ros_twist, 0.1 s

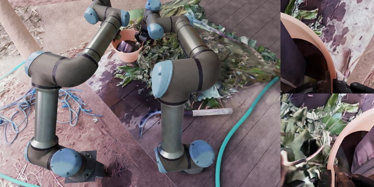R 695 -81 186, 7 19 -98, 36 91 20, 6. L 769 108 187, -4 -6 -100, 37 93 -7, 5. Camera -106 -32 1031, 47 -2 -88, -6 -100 -1

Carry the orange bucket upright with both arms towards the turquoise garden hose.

right_twist: {linear: {x: -0.087, y: 0.085, z: 0.014}, angular: {x: 0.00, y: 0.00, z: 0.00}}
right_gripper: {position: 0.000}
left_twist: {linear: {x: -0.087, y: 0.084, z: 0.014}, angular: {x: 0.00, y: 0.00, z: 0.00}}
left_gripper: {position: 0.000}
